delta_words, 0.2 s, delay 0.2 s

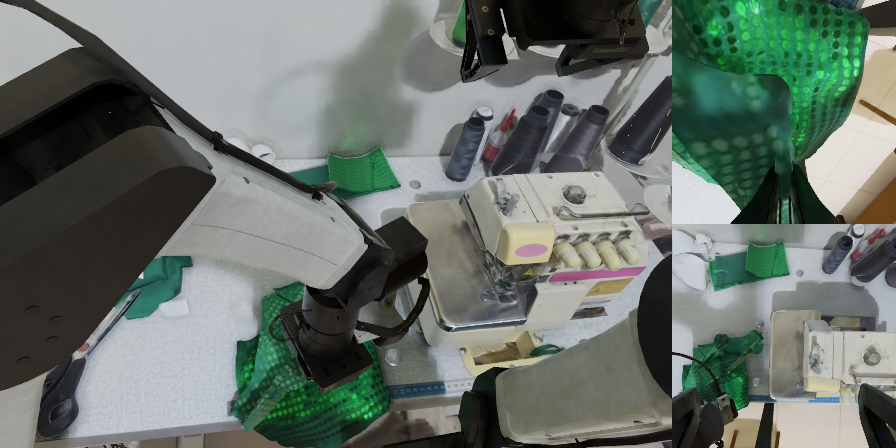R 193 227 400, -8 89 44, 98 -2 20, 98. L 30 555 236, -2 100 -1, 49 0 -87, 9. Camera 640, 7 76 64, 100 -9 0

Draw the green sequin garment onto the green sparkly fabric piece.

L right 3 down 23 near 14 tipaway 0 close 9
